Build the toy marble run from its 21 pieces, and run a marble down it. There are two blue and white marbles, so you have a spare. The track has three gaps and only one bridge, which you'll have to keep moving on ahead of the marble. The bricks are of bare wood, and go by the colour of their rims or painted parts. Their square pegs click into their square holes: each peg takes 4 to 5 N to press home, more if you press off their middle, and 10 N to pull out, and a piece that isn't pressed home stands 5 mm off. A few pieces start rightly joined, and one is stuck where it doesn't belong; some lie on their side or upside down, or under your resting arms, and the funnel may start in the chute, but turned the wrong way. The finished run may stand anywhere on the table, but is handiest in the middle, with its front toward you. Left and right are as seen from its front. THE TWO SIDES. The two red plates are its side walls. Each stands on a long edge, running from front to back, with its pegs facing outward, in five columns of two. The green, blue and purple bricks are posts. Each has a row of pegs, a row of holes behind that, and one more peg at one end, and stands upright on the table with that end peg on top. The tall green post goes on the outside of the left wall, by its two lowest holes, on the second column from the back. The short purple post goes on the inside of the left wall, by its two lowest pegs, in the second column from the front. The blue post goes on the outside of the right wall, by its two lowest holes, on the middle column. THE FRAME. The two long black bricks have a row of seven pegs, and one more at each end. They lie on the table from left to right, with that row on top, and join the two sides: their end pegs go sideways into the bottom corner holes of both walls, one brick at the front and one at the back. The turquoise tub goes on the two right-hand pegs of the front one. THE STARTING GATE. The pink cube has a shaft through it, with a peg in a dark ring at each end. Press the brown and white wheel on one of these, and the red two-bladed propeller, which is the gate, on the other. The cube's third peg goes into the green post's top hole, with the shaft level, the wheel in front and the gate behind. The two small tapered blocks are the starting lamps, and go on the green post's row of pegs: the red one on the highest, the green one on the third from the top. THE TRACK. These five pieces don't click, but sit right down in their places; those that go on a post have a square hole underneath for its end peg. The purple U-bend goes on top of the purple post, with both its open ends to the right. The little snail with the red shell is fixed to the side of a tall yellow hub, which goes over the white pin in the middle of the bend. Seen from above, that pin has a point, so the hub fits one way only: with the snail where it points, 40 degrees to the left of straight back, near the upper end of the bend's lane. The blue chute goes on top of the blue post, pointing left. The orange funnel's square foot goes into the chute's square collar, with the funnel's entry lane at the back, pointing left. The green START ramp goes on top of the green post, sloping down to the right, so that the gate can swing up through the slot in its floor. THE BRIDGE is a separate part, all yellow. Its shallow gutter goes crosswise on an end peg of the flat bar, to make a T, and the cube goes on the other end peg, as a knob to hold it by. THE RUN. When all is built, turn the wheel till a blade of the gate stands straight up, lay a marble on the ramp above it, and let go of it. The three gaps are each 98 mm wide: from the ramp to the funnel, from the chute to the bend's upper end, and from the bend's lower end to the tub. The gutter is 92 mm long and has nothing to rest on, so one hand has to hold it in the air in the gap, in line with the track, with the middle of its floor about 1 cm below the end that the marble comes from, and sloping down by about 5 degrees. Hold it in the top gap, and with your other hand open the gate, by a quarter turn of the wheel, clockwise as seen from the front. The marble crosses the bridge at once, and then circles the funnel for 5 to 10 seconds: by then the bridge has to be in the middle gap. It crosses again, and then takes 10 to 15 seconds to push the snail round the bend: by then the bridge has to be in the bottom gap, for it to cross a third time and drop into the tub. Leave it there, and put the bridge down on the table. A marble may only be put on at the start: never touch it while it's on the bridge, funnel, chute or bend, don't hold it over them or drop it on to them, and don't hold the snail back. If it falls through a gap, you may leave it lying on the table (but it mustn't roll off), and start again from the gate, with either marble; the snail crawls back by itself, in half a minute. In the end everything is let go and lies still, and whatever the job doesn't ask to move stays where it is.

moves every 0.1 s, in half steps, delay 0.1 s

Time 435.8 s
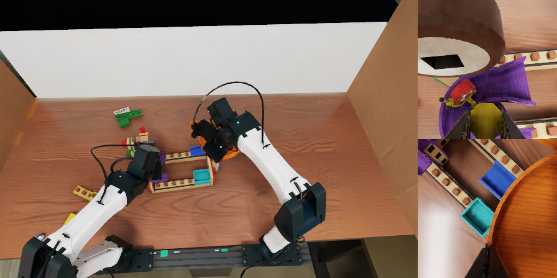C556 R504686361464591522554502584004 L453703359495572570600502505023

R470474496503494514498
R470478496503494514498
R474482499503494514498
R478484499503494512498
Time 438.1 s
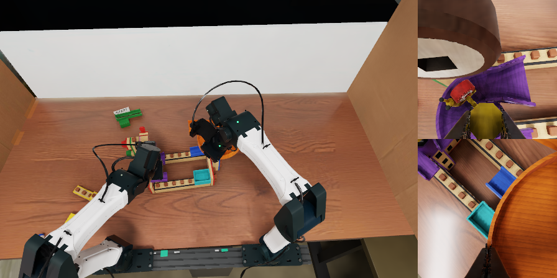C556 R502683360461590522555504584004 L453704360495573569600502504023

R474478493505488514498 L498508500
R478480491503488512498 L498510498500500500490
R482482491503490510498 L498514498
R484482491503490510498 L496518498502498500490
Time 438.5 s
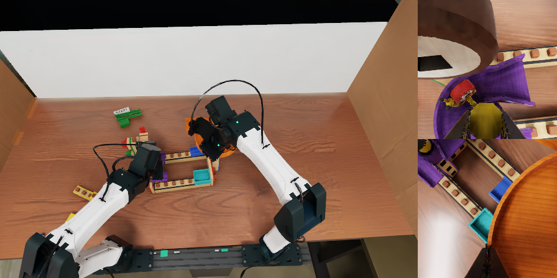C556 R501683361458588522553504584004 L453704360496573568600502504023

R484482491503490510498 L496522496
R484482491503490510498 L496526494
R484480493503490510498 L496528492
R484480493503490510498 L497528490
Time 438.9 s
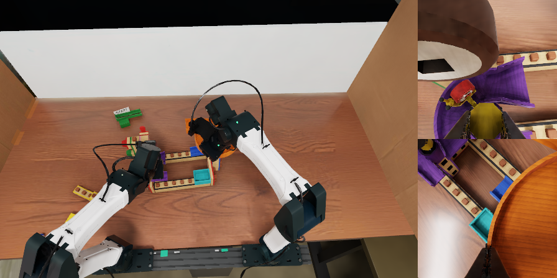C556 R500683360458588522553504584004 L453704361496572570600502504023

R484480493503490510498 L497528490
R484480493503490510498 L497528490
R484480493503490510498 L497528490
R486482495506492508498 L497528490
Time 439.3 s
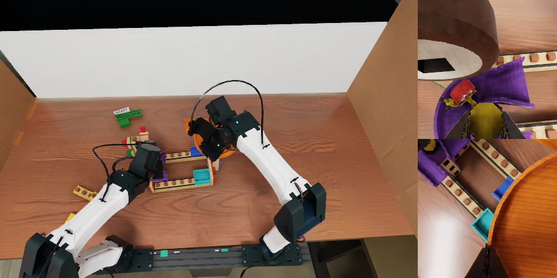C556 R500683360457588521553505585004 L453704361496571570600502504023

R490484497506494506498 L497528490
R494486496504496504498 L497526490
R498488496 L497528490
R498488496 L497528490
